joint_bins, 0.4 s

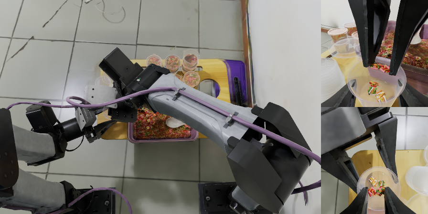R joints 46 106 75 -36 -21 -38, 249 116 113, 0 51 -86, 100 -3 -2, 18. L joints 16 103 14 39 78 49, 249 130 75, 40 -90 -16, -92 -40 1, 44. Camera 60 1 727, 30 -3 -95, -4 -100 2

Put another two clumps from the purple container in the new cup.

128 128 127 129 128 128 38 128 128 128 128 128 128 122
